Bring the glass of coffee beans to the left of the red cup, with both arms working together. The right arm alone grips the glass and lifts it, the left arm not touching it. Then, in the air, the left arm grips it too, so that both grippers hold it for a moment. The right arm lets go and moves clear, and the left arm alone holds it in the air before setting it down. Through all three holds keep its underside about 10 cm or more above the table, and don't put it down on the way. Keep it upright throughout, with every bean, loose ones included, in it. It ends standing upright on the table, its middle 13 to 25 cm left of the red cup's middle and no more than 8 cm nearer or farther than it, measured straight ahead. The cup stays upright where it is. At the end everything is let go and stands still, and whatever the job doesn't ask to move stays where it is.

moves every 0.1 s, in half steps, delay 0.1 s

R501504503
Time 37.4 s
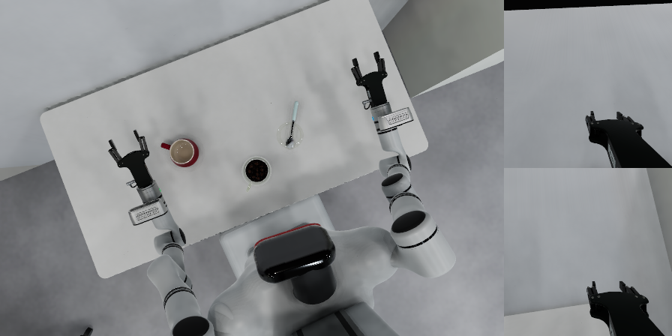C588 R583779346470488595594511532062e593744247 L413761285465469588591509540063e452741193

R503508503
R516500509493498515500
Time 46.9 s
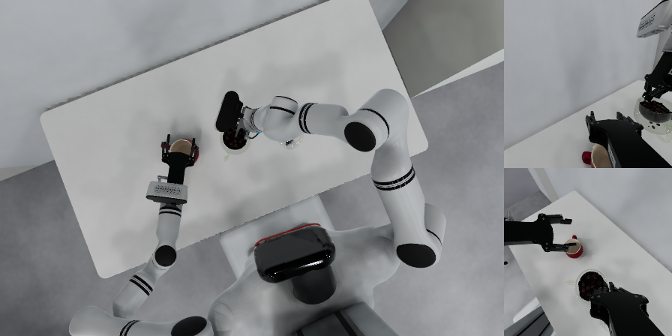C588 R489777298471595510531499595007e550661278 L452772284506544590597518485063e417712172

R481502532 L523488493487514496500
R485502527 L519490493489512496500
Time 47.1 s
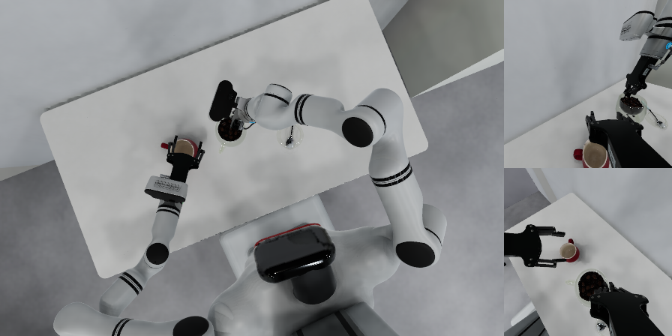C588 R487777303471595511532499595007e550665280 L456771283514550586596513476063e413704176

R480500531 L526494490485516493500
R476498536 L526490491485516495500
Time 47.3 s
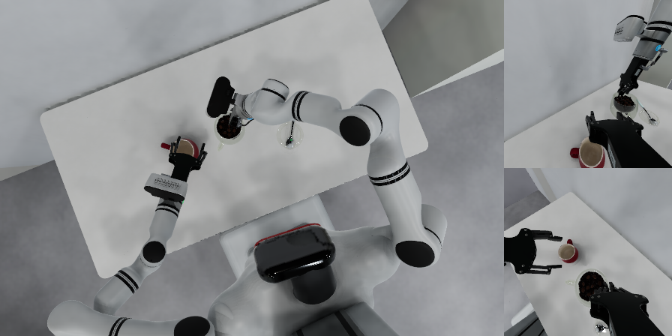C588 R485777306471595510532499595007e549667280 L459771282519553582595509471063e411700179

R488502519 L514494494490510499500
R489502513 L511490497494506498500
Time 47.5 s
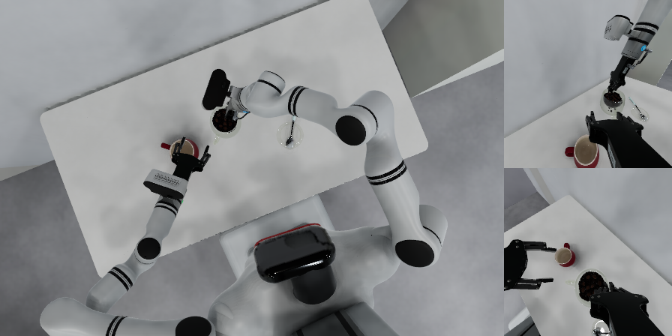C588 R483777309471595510532499595007e548670281 L461770281524557578594506466063e410695182

R488500517 L510496495495506496500
R489498515 L509496497494506498500
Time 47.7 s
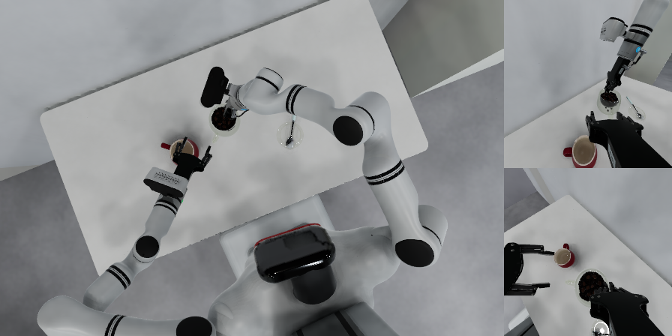C588 R482777310471595510532500595007e547672281 L463770281527558577593504464063e410692183

R490500512 L503498497494504498500
R490498512 L504494499496504499500e499488504
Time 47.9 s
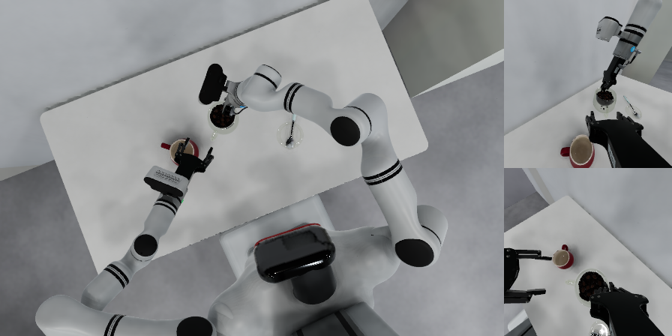C588 R481777312471595510532500595007e547674281 L464770280529560575593502462063e410690184

R490498512 L503496499496504499500
R490498512 L504496499496504499500
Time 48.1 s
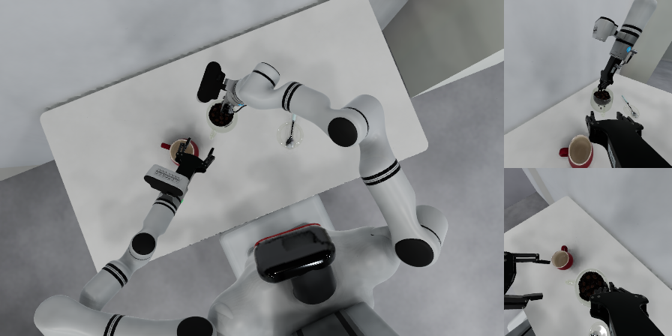C588 R480777313471595510532500595007e546675280 L465769280531561573592501460063e410689185

R493500508 L500498500
R496500505
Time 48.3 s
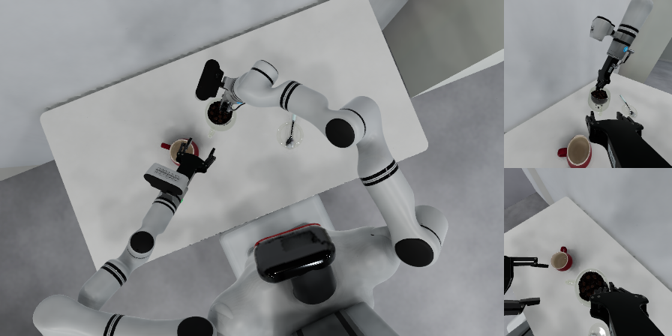C588 R479777314471595510532500595007e545677280 L466769280532561572591501459063e410688185

hold
hold
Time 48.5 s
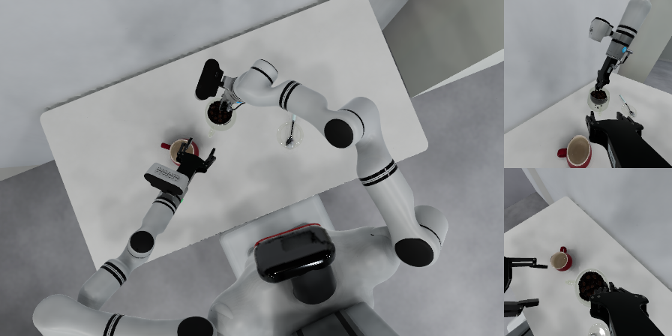C588 R479777314471595510532500595007e545677280 L466769280532561572591501459063e410688185

hold
hold
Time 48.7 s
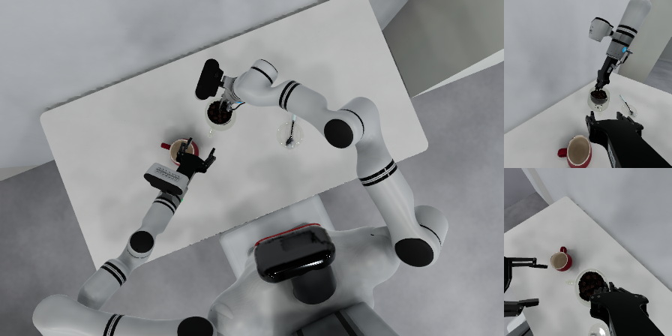C588 R479777314471595510532500595007e545677280 L465769280532561572591501459063e410688185

hold
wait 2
L508512515499502497470
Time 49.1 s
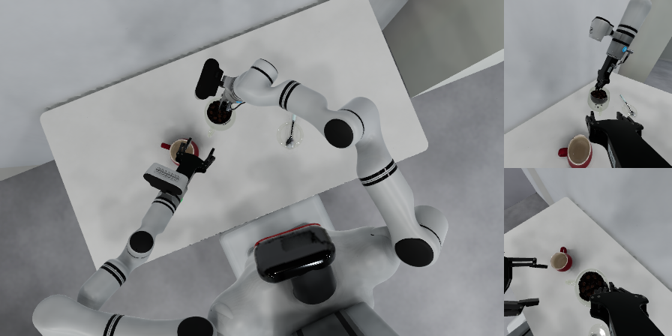C588 R479777314471595510532500595007e545678280 L465769280532561572591501459063e410688186

L516526530499502497469
L526532536501504498480
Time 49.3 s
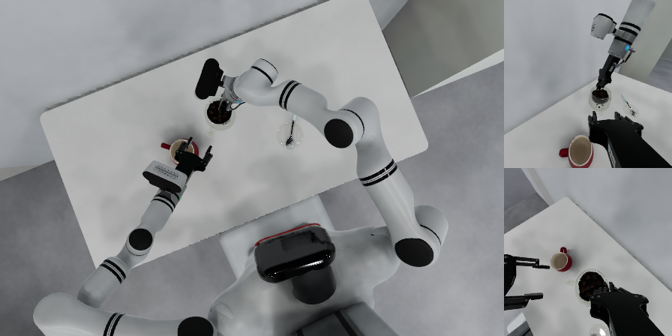C588 R479777314471595510532500595007e545677280 L464771282532562572591501459044e410689187

L530528532
L525522527
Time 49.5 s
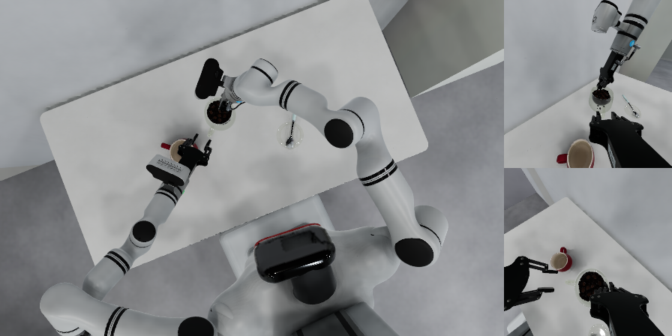C588 R479777315471595510532500595007e545677280 L466774285532562572591501459032e411692191

L522516517
L519514514
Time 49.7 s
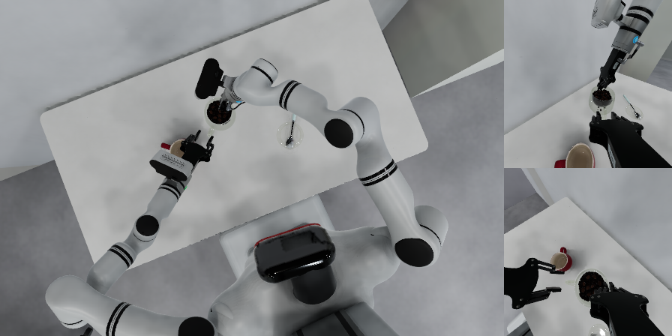C588 R479777315471595510532500595007e545677280 L467776288533562572591501458032e412695193

L517512514
L517510512
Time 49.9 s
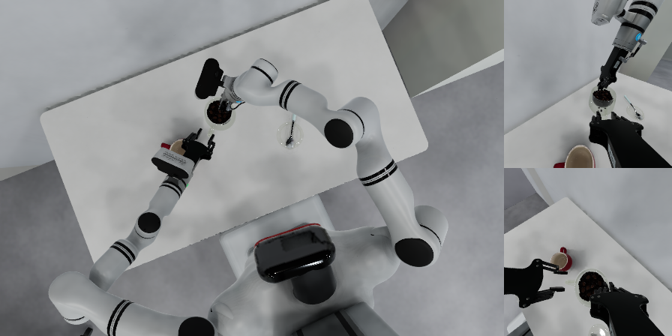C588 R479777315471595510532500595007e545677280 L468777289533562572591501458032e413696195

L516510509
L514510509
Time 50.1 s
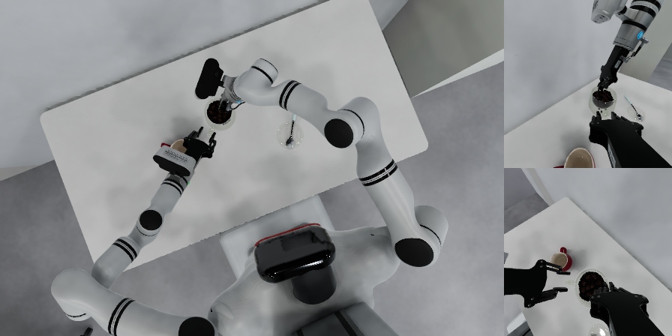C588 R479777315471595510532500595007e545677280 L469778290533562572591501458032e414697196

L515508511
L515508511
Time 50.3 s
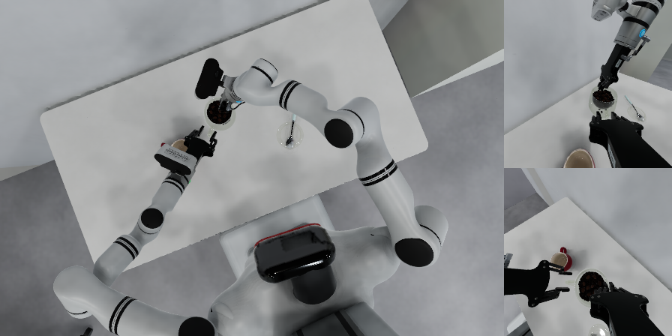C588 R479777315471595510532500595007e545677280 L469779291533562572591501458032e414698197

L513506504
L511504499499502497468
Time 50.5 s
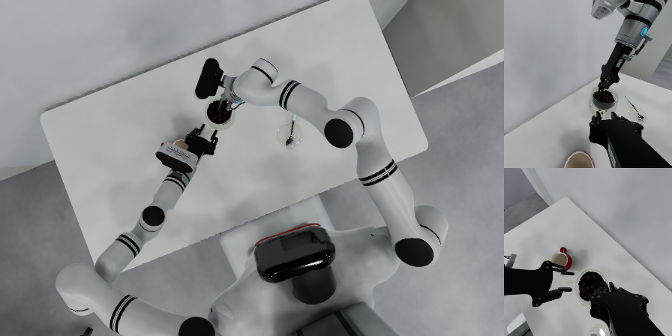C588 R479777315471595510532500595007e545677280 L470780292533561572591501458032e415698198

L509502499499502497468
L508500501500500500481
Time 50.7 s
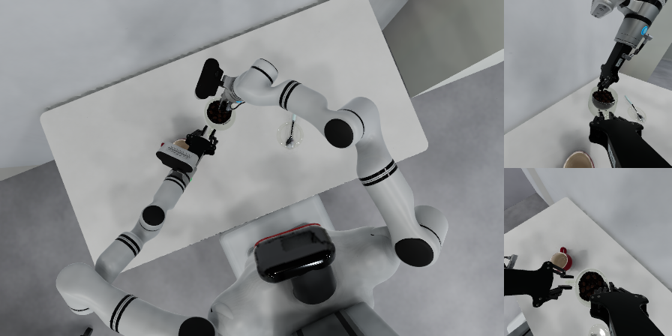C588 R479777315471595510532500595007e545677280 L470780292533562571590500457015e415699198

L506500502500500500490
L504500501500500500490
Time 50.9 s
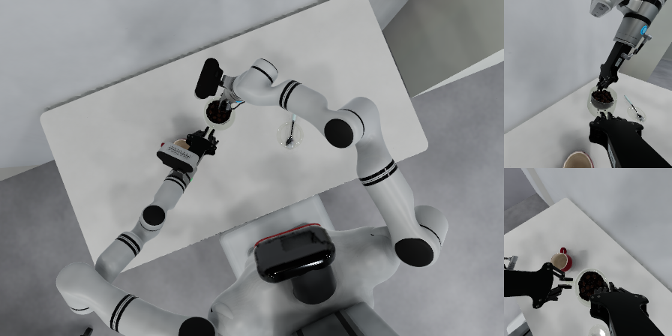C588 R479777315471595510532500595007e545677280 L470780292533562571590500457011e415698198

L504500501501500498490
hold
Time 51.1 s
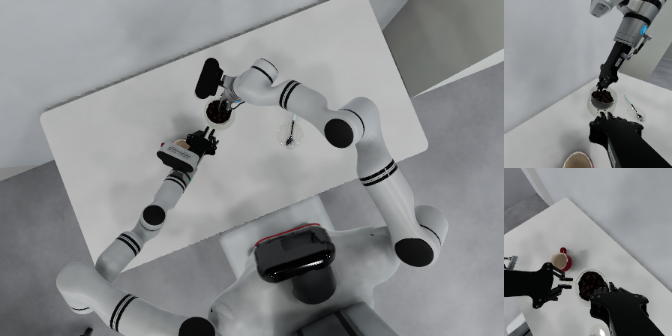C588 R479777315471595510532500595007e545677280 L470780292533562571590500457011e415699198

hold
hold
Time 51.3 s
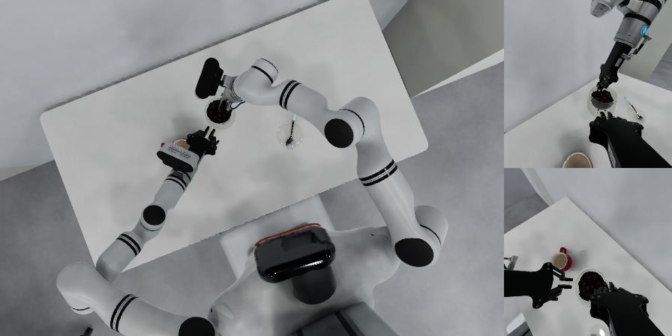C588 R479777315471595510532500595007e545677280 L471780292534562571591500458011e415699198

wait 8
R499500497500500500514
R499500497500500500512
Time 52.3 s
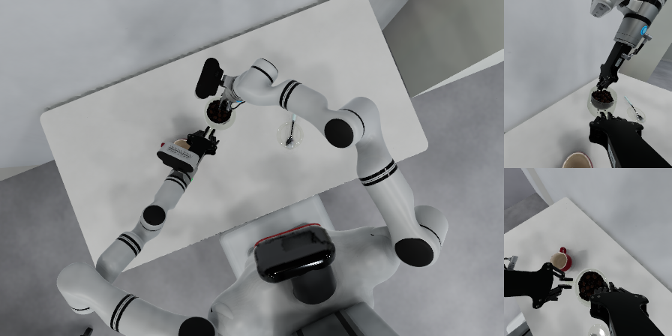C588 R479777315471595510532500595008e545677280 L471780292534561571591500458011e415699198

R500500500500500500510
R503500505
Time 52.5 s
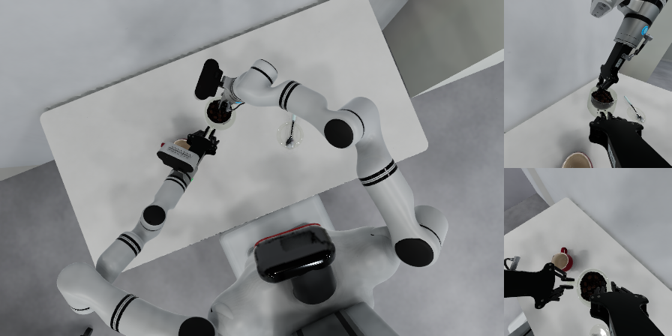C588 R479777314471595510532500595018e545677280 L471780292534561571591500458011e415699198

R503500503
R503500503
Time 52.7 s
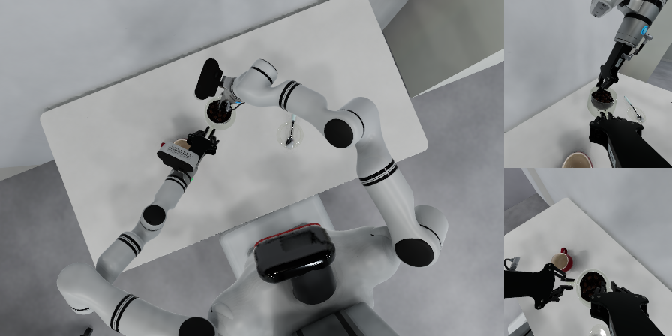C588 R479777314471595510532500595019e545677280 L471780292534561571591500458011e415699198

R503500503
R501474503
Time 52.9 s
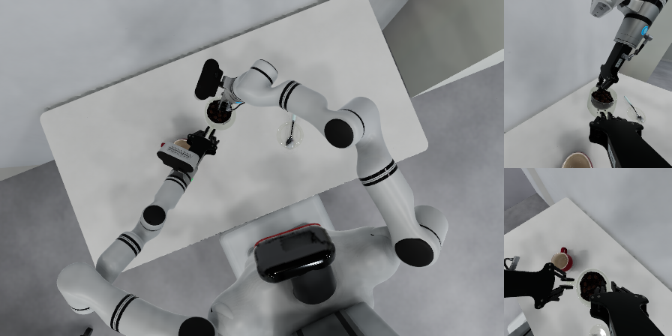C588 R479777314471595510532500595019e545677280 L471780292534561571591500458011e415699198

R502448501
R507434504
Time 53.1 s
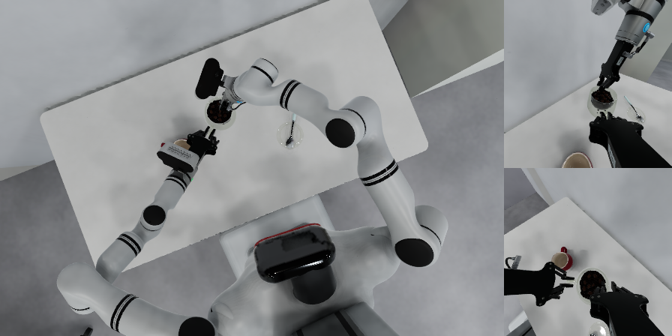C588 R479774314471595510532500595019e545675280 L471780292534561571591500458011e415699198

R520436502
R543456503 L481500486499496502490
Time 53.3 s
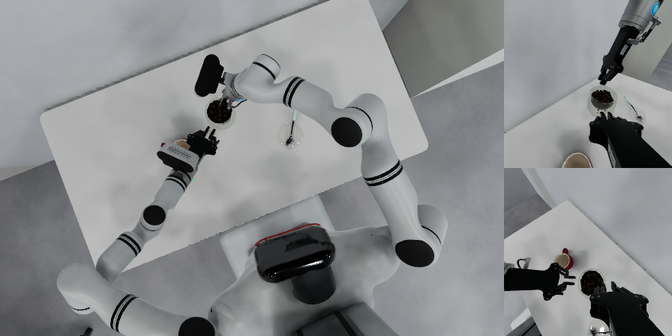C588 R481768314471595510532500595019e547670280 L471780292534561571591500458011e415699198

R559476506 L462500473499492502490
R571488508502500501540 L438502465499488502490
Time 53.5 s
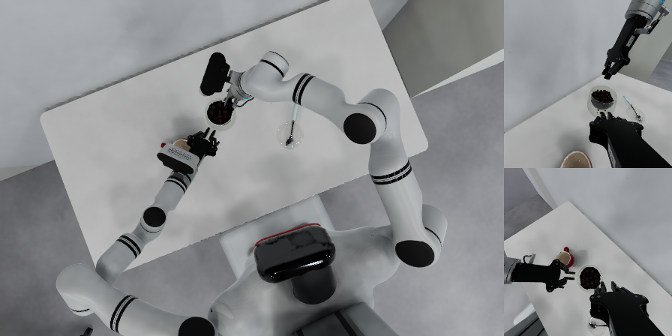C588 R485765314471595509532500595019e552665281 L470780291533561572591499458011e414699196

R572488510502502501540 L428502462499484502490
R570488510500502500531 L430504457499484502490
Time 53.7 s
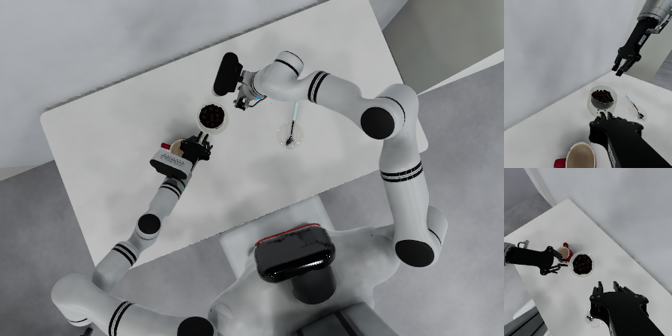C588 R493764314471595510531500595041e558662282 L464780288530561573593500462011e413699191

R570490510500502500512 L432504455500486500490
R567492507 L430504455498486499490
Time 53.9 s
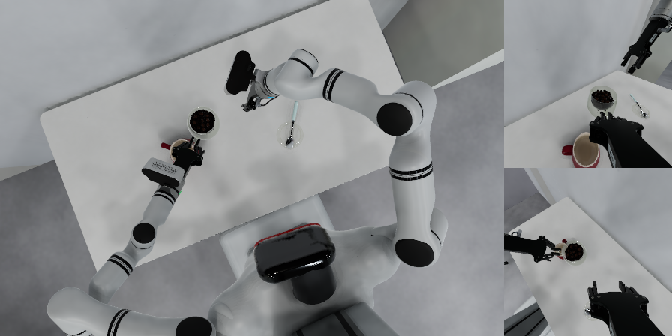C588 R500763314471595509532500595060e564659283 L458779284526561575594500467011e412699184

R563492505 L433506454497486501490
R536494505 L434504456497486501490
